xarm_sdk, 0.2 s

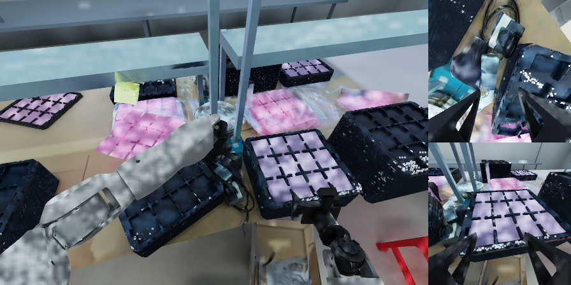R 443 -253 202, 93 0 -36, 1 -100 3, 90. L 606 49 147, -3 -3 -100, -79 62 0, 71. Base. Head 0 50. Camera 159 60 809, 65 0 -76, 0 -100 0
right.set_servo_cartesian([442.8, -252.8, 202.3, 175.7, -68.5, 4.7])
right.set_gripper_position(846)
left.set_servo_cartesian([606.5, 48.6, 146.9, -180.0, -2.4, -128.2])
left.set_gripper_position(671)
base.move(0.0, 0.0, 0.0)
head.move(0.0, 50.0)

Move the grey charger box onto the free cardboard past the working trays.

right.set_servo_cartesian([442.8, -252.9, 202.0, 175.6, -68.5, 4.8])
right.set_gripper_position(844)
left.set_servo_cartesian([617.8, 35.1, 137.7, -186.6, 3.2, -133.8])
left.set_gripper_position(651)
base.move(-0.2, 0.2, 0.0)
